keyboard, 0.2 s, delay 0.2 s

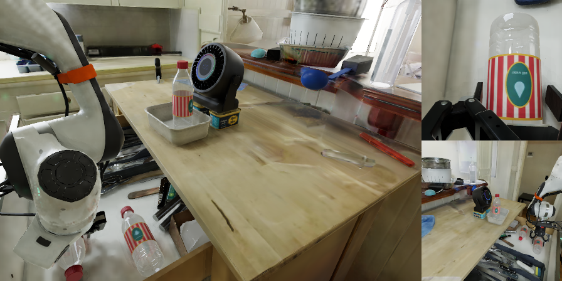R -315 483 387, -39 85 37, 83 14 54, 74. Camera 312, 2 47 88, 100 -4 0

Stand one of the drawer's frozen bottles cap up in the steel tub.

-
